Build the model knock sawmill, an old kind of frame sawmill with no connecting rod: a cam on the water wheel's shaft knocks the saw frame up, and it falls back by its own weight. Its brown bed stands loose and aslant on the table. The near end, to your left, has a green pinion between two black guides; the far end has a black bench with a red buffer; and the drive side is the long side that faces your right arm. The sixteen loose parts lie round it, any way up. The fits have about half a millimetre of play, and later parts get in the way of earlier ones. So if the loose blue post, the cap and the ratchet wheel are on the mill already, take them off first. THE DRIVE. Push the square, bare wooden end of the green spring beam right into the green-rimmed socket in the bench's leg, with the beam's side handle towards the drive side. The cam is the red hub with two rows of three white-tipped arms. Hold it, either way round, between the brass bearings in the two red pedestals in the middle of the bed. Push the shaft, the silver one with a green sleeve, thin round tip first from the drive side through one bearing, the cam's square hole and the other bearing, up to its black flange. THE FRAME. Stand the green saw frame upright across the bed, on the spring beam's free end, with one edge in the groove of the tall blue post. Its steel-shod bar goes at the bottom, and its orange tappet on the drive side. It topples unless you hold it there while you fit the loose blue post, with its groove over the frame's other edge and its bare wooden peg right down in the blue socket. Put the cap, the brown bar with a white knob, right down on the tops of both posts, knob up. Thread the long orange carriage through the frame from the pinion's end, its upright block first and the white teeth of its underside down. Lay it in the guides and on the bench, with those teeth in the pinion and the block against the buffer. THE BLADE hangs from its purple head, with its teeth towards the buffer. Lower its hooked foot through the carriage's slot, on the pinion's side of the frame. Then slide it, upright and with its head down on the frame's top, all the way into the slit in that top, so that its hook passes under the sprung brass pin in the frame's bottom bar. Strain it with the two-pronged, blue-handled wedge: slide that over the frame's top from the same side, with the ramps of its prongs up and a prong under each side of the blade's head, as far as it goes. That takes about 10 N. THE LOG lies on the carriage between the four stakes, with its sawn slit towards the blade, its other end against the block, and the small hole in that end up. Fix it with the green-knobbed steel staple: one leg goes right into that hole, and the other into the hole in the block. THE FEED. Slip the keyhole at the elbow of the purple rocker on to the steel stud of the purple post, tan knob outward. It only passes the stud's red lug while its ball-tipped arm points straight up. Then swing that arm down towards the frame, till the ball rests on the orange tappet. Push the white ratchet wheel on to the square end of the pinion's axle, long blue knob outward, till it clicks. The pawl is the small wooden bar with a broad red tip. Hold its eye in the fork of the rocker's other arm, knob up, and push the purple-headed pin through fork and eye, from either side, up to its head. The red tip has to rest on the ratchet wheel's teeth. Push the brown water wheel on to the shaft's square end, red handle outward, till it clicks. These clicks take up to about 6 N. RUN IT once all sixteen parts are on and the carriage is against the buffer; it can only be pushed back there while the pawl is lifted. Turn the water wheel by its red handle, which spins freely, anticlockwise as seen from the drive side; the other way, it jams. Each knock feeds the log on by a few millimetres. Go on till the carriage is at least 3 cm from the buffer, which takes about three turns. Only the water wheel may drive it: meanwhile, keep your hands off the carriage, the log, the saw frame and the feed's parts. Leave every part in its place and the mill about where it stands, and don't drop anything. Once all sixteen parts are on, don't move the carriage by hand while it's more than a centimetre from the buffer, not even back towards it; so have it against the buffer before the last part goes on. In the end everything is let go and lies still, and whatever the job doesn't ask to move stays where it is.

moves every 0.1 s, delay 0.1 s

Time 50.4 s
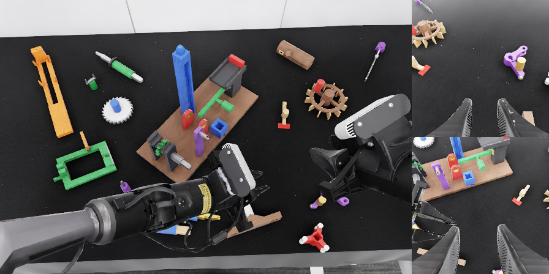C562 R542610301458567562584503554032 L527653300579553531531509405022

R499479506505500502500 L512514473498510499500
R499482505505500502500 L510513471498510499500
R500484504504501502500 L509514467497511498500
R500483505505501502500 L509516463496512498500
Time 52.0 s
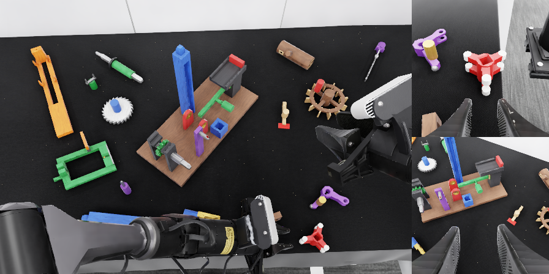C562 R542601304456560567585502553032 L539669280584554506506500400022

L508498500
L506496499
L504495499
L504495499
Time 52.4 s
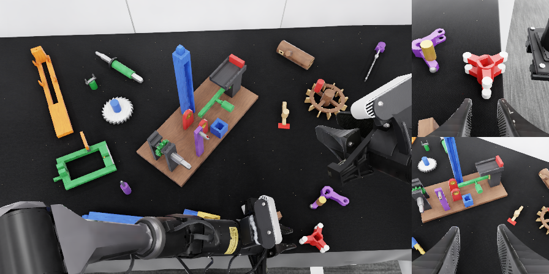C562 R542601304456560567585502553032 L540669280584554505506500400022

L504495499
L504495500
L503496500
L501497500
hold
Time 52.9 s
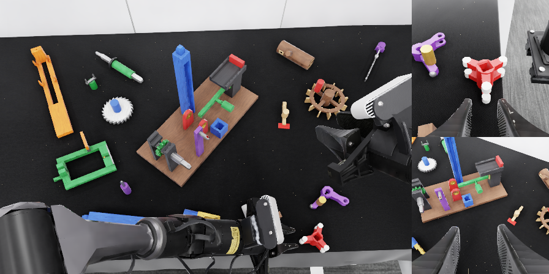C562 R542601304456560567585502553032 L541669280585553506506501400022

hold
L507502499500498498500
L513505499500497497500
L515507499500497497500
L510505500500498498500
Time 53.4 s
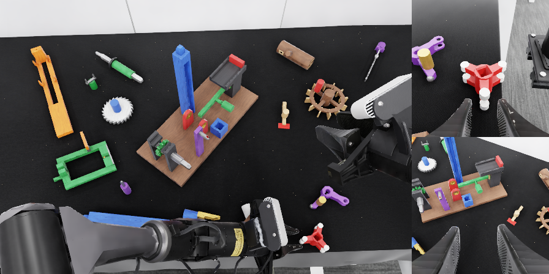C562 R542601304456560567585502553032 L544670279586551508509500400022

L508505501
L508504501
L508505501
L508505501
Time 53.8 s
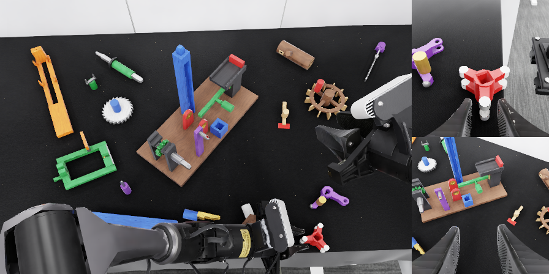C562 R542601304456560567585502553032 L547671280586550509509501400022

L505504501
L505504500
L506505500
L504504500
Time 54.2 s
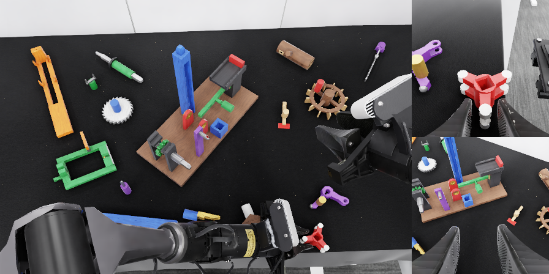C562 R542601304456560567585502553032 L549672280587549508509501400022

L502503500
L500503500
L500503500
L499503500
L499502501
L499502501
L499502501
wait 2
L499501501500500500478
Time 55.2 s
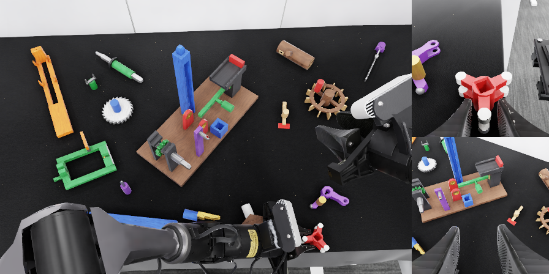C562 R542601304456560567585502553032 L550672280586549508509501400022

L499501501500500500478
L499501500500500500486
L500501500500500500492
L500501500500500500492
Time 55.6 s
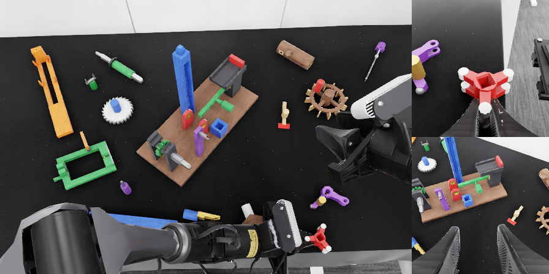C562 R542601304456560567585502553032 L550672280586550508509501400009

L500501500500500500492
L499495500
L499489500
L498481501
L498472502
L491461507506500499492
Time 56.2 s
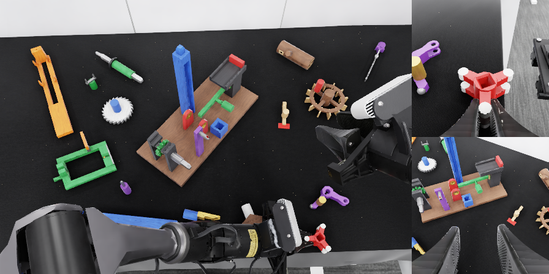C562 R542601304456560567585502553032 L549670280586551508509501400009

L485455512511500499492
L475455518517500500492
L466460521521500502492
L462469521522500504492
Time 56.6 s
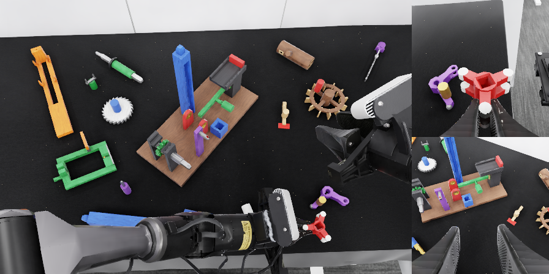C562 R542601304456560567585502553032 L543655284586549515508516402009

L461474520521500505492
L468481516517499504492
L467484515515499505492
L464486516515498506492
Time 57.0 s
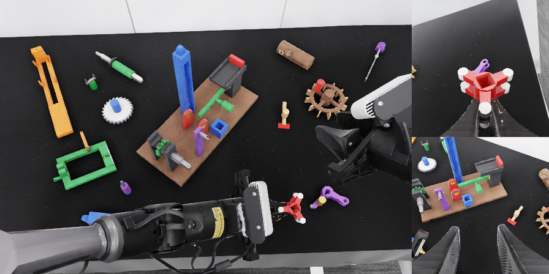C562 R542601304456560567585502553032 L532648290583549525505538408009

L466488515514498506492
L464490516514498508492
L461492517513497509492
L461494516512496509492
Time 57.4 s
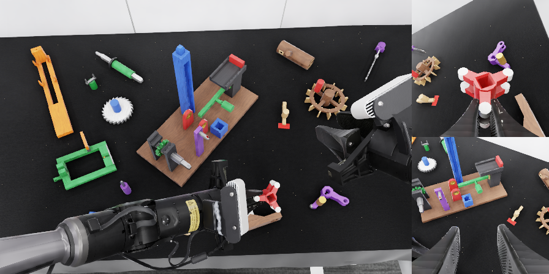C562 R542601304456560567585502553032 L521645294579551533503551414009

L459497515511496511492
L458498514511496513492
L458499514509496512492
L457500513509496513492
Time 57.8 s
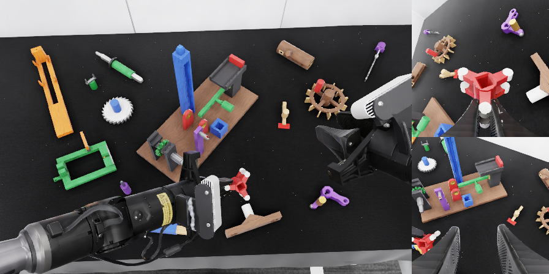C562 R542601304456560567585502553032 L506643300570557544499562421009

L456502511509497514492
L457502510508497514492
L456503508507496515492
L455504507506496515492
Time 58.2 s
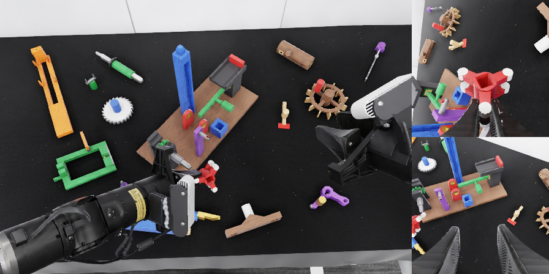C562 R542601304456560567585502553032 L493644303558562552490569428009

L456505506505496514492
L455505504505497515492
L455505503504496516492
L463505501503497513492
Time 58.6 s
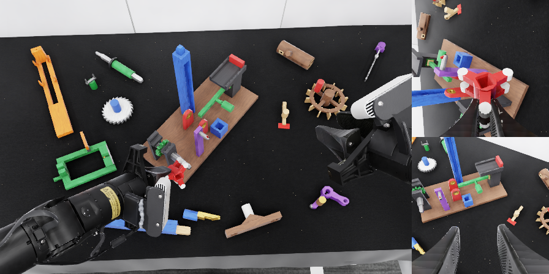C562 R542601304456560567585502553032 L478645305545568558481571432009

L462506500503497514492
L458506500504497515492
L461505500503497514492
L460506499503498515492
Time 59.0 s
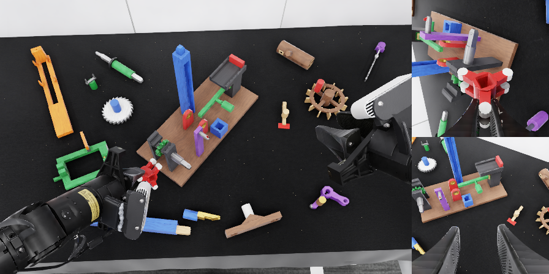C562 R542601304456560567585502553032 L466646305532572561473569433009

L458506498502498516492
L455507497501497518492
L454508496501497519492
L453509496499496519492
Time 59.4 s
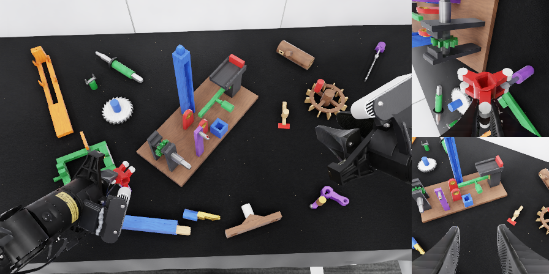C562 R542601304456560567585502553032 L453648304518576563462564433009

L452509496498496520492
L462508496498497516492
L462509496496497517492
L459510496494496519492
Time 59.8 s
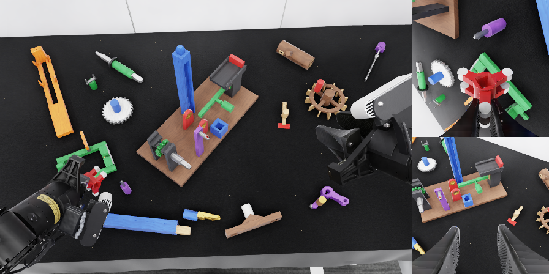C562 R542601304456560567585502553032 L440650303501579561454554430009

L468508496494497515492
L468509496492496515492
L465509498490495517492
L462511498487494518492
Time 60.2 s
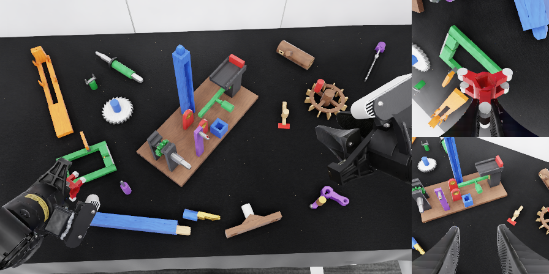C562 R542601304456560567585502553032 L429653302485583554449540424009

L462510498486494518492
L465511497485494516492
L468511497485494515492
L477507497489496510492
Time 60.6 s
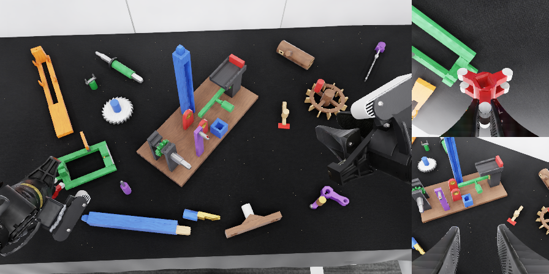C562 R542601304456560567585502553032 L418656301467586539449519416009

L481508496491497508492
L484509497492497507492
L485510497492497507492
L488508497493498506492
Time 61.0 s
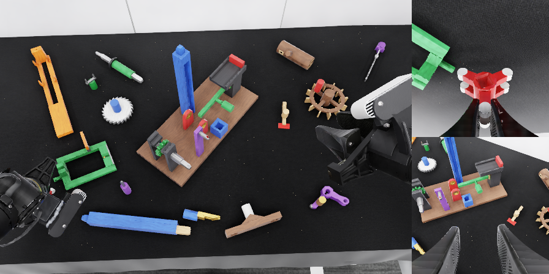C562 R542601304456560567585502553032 L413660301460587529451506413009

L491507498496499504492
L494507498498499503492
L496508498
L497510497
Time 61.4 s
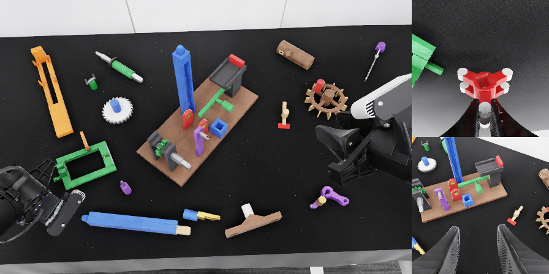C562 R542601304456560567585502553032 L411662300457587525452502412009

L498511498
L499508498
L499505498
L499503498
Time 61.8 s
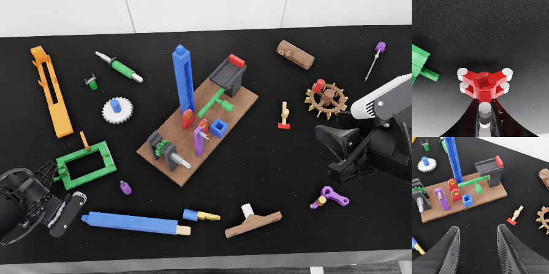C562 R542601304456560567585502553032 L411664300457587525452502412009

L498503498
L498503498
L499502498
hold
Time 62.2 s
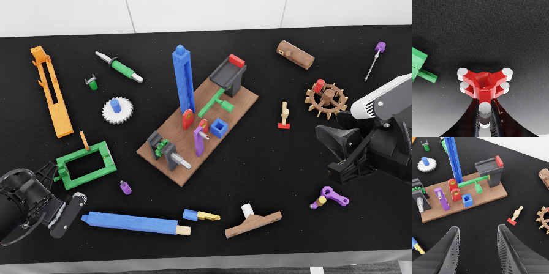C562 R542601304456560567585502553032 L411665300456587525452501412009

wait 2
L499502499
L499503500
L499504500499500500492
L499504500
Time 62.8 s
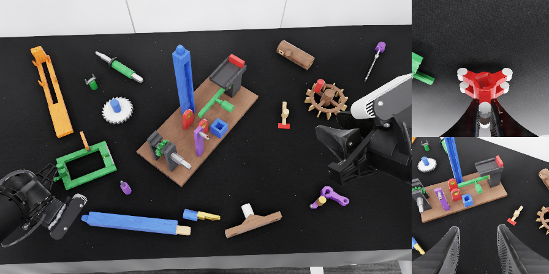C562 R542601304456560567585502553032 L411666300456587524452501412009

L499504500
L500505500
L500505500
L500505500
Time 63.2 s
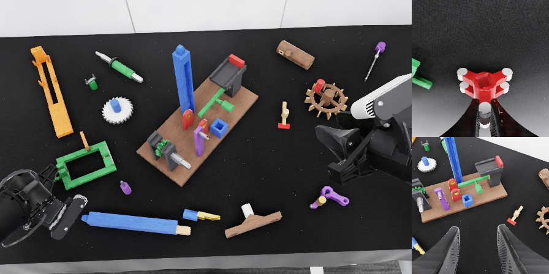C562 R542601304456560567585502553032 L411667300456586524452500412009

L500500500
L500500500
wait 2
L499500500500500500526
L499499499500499501525
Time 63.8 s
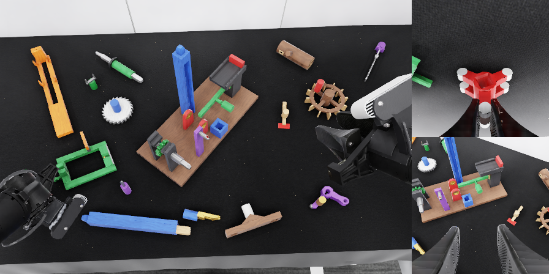C562 R542601304456560567585502553032 L410667300456586525452501412016

L502493497500499501517
L505487495
L510476493
L514468491
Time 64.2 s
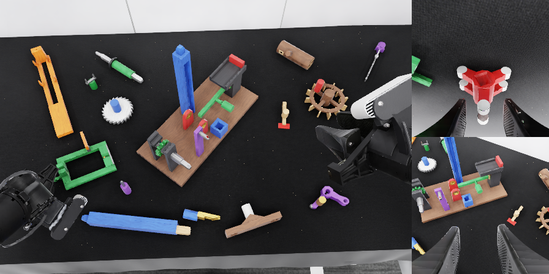C562 R542601304456560567585502553032 L411664299455586524453500412032

L519465503501500498500
L523466515500501497500
L522476529501501496500
L519487536500501496500
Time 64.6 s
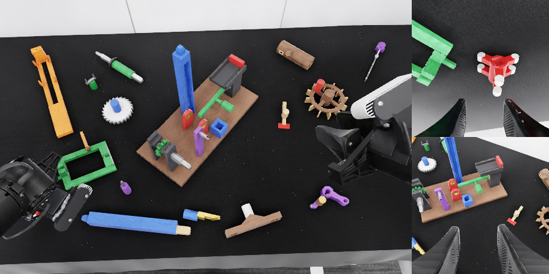C562 R542601304456560567585502553032 L418654304458587526452503412032

L516494538500501497500
L510496527
L511495528502501497500
L514494533502501496500
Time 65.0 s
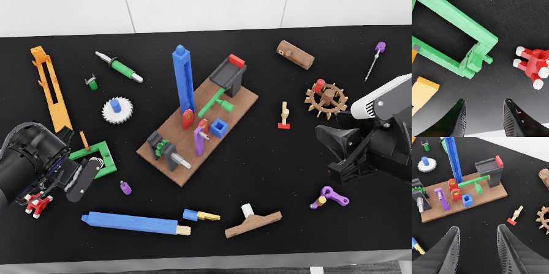C562 R542601304456560567585502553032 L421653314460588525452503412032

L517492540502502495500
L513493529502502497500
L513494529502502497500
L515494532502501496500
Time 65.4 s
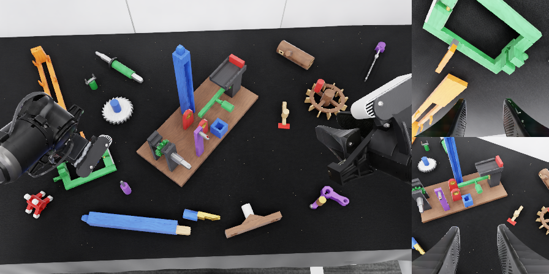C562 R542601304456560567585502553032 L425652325463589527450506413032

L518493539503501495500
L513494528502501496500
L513495528502502497500
L514496533502502497500
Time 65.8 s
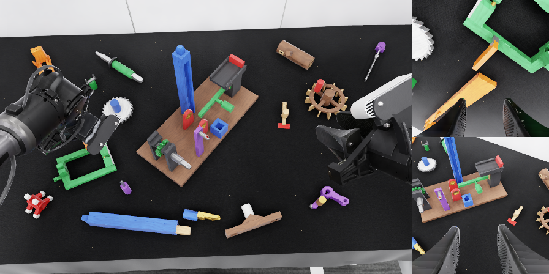C562 R542601304456560567585502553032 L430652335467590529450509414032

L517495539503502496500
L512496527502501496500
L512497528502502496500
L513498533503502496500
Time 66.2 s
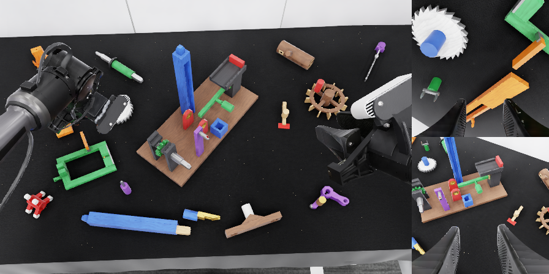C562 R542601304456560567585502553032 L433652346470590531449512415032

L516498540503502496500
L512498528503502497500
L512499528503502496500
L513500532503502496500
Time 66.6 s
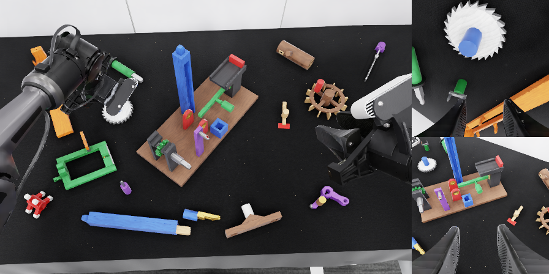C562 R542601304456560567585502553032 L437653357473590534448516416032

L515500540504503495500
L512499528503502496500
L512498527503502496500
L514497532504503496500
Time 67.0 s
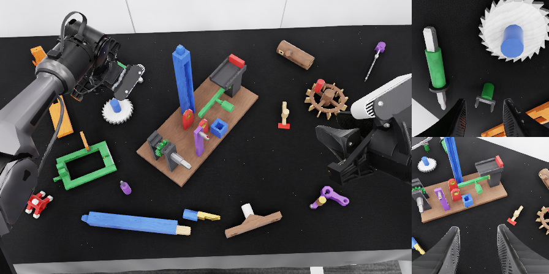C562 R542601304456560567585502553032 L440655368478590537446520418032

L515497535504503495500
L510497522503502497500
L506502516501501498500
L504505515501501498500
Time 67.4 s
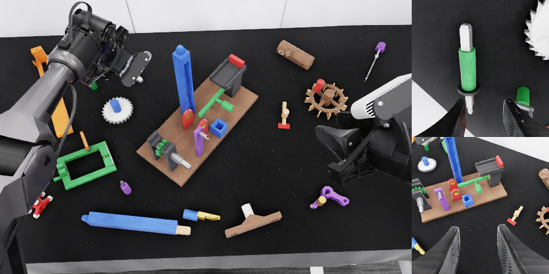C562 R542601304456560567585502553032 L444657378482590541444525421032

L504506515
L503505513501501498500
L503501509
L502499507
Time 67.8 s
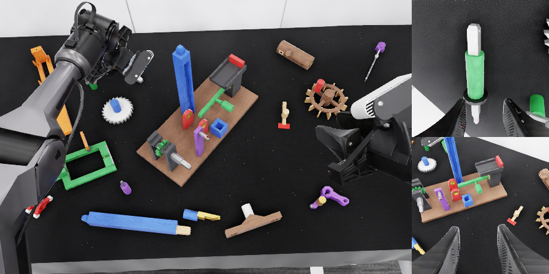C562 R542601304456560567585502553032 L444661382484590540444525421032

L502499506
L502500506
L501501506
L501500507
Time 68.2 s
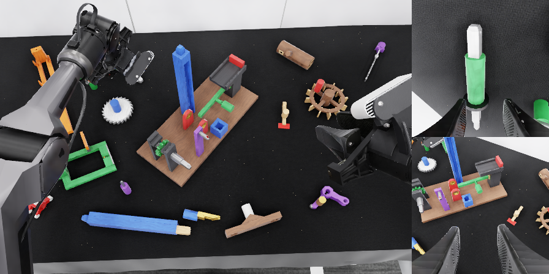C562 R542601304456560567585502553032 L444664383483590540444525421032

L501499507503500499500
L502496506503500499500
L502494504503500499500
L502494503
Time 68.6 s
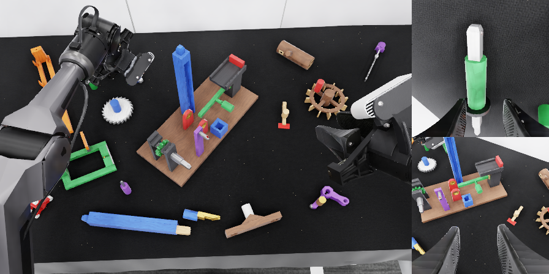C562 R542601304456560567585502553032 L444665384484590540444525421032

L502493502
L502493502
L502494501
L502494501
L501494501
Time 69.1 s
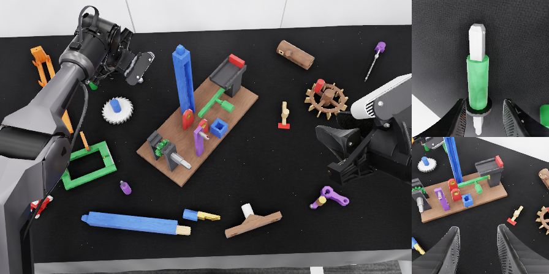C562 R542601304456560567585502553032 L444665385484590541444526421032

L500495501
L500496501
L500496500
L500497500
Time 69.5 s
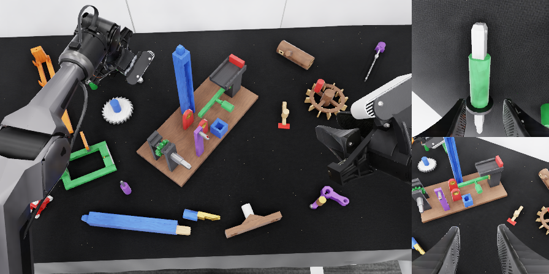C562 R542601304456560567585502553032 L444664385484589542444527421032

hold
hold
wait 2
L500507505498500500500
L499512508497500501500
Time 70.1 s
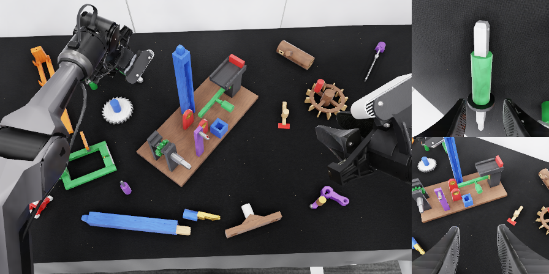C562 R542601304456560567585502553032 L444663386484589543445528422032

L499515508496501502500
L498519504495501502500
L497518502496501501500
L497515501497500501500
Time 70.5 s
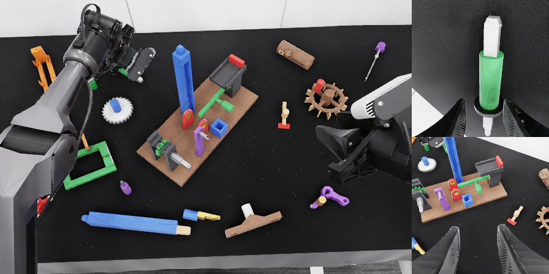C562 R542601304456560567585502553032 L444667389484590541444526422032

L498514502
L499511502
L499510502
L498511502
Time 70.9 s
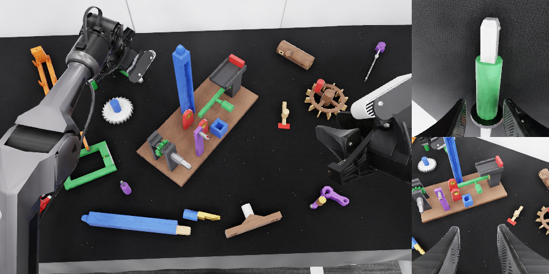C562 R542601304456560567585502553032 L443670389484590541444526421032

L498509501
L498508500
L499506500
L500505500
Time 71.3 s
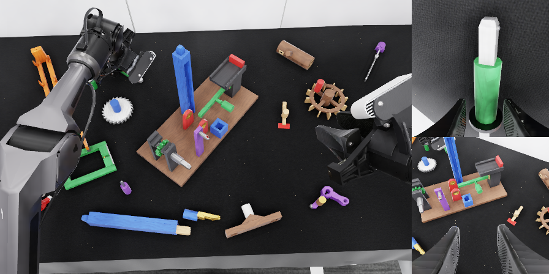C562 R542601304456560567585502553032 L443671389483590540444525421032

L500505500
L500505500
L500504500
L500502500
hold
L501501500
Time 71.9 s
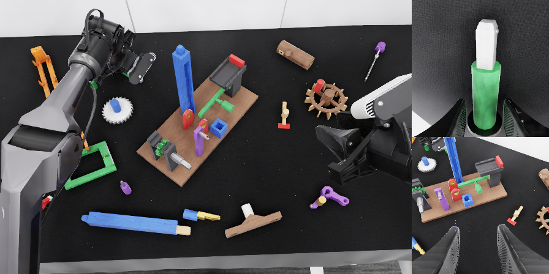C562 R542601304456560567585502553032 L443672390483590540444524421032

L503502499
L502502499
hold
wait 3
L501501499500500500467
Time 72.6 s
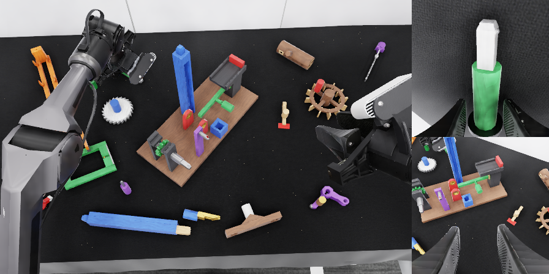C562 R542601304456560567585502553032 L443672390483590540444524421032

L501500499500500500467
L501501499500500500481
L501501499500500500481
L501500499500500500481
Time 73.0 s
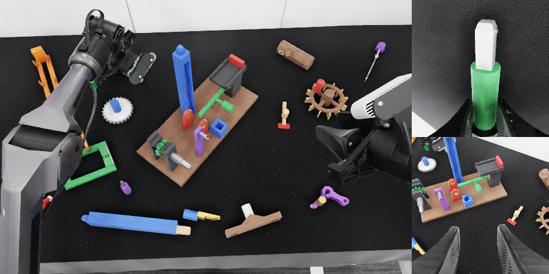C562 R542601304456560567585502553032 L443672390483590540444525421020

hold
R491499503498498501492 L498494500
R482498507496496503492 L496488501501499501490
R470497512493494505500 L496479501
